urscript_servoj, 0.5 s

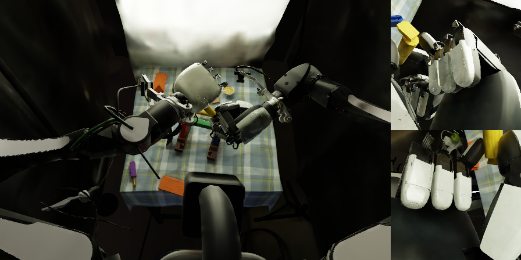R joints -11 -64 71 73 -88 111, 359 -21 193, 31 49 -82, 87 -50 4, 16, tips 45 93 66, 46 51 71, 24 75 6, 38 73 -9, 50 73 -26. L joints 9 -49 23 101 31 -10, 384 26 229, 20 -38 -90, 63 -66 41, 29, tips 38 -100 72, 39 -44 74, 23 -73 11, 38 -73 -4, 48 -73 -18. Camera -12 25 755, 50 1 -86, 3 -100 1
servoj([-0.1861, -1.1104, 1.2474, 1.2722, -1.5403, 1.9456]) # right
rq_move(212) # right
set_thumb([0.045, 0.093, 0.066]) # right
set_index([0.046, 0.051, 0.071]) # right
set_middle([0.024, 0.075, 0.006]) # right
set_ring([0.038, 0.073, -0.009]) # right
set_little([0.050, 0.073, -0.026]) # right
servoj([0.1523, -0.8559, 0.3935, 1.7608, 0.5430, -0.1673]) # left
rq_move(177) # left
set_thumb([0.038, -0.100, 0.072]) # left
set_index([0.039, -0.044, 0.074]) # left
set_middle([0.023, -0.073, 0.011]) # left
set_ring([0.038, -0.073, -0.004]) # left
set_little([0.048, -0.073, -0.018]) # left

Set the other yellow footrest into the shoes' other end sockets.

rq_move(255) # right
set_thumb([0.045, 0.094, 0.066]) # right
set_index([0.046, 0.050, 0.071]) # right
servoj([0.1523, -0.8570, 0.3944, 1.7586, 0.5433, -0.1660]) # left
rq_move(255) # left
set_thumb([0.039, -0.093, 0.070]) # left
set_index([0.039, -0.050, 0.072]) # left
